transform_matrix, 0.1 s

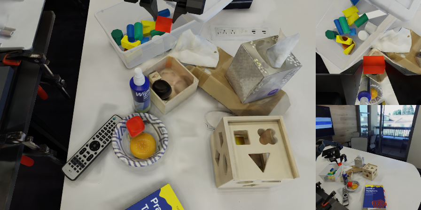R 444 186 202, 3 11 -99, 95 -31 0, 37. Camera 395 -276 614, 3 45 -89, 100 -7 0
matrix: 0.305 0.952 0.032 0.444 0.946 -0.307 0.107 0.186 0.112 -0.002 -0.994 0.202; gripper: 0.037

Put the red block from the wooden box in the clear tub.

matrix: 0.313 0.949 0.032 0.444 0.943 -0.314 0.111 0.189 0.115 -0.004 -0.993 0.198; gripper: 0.032
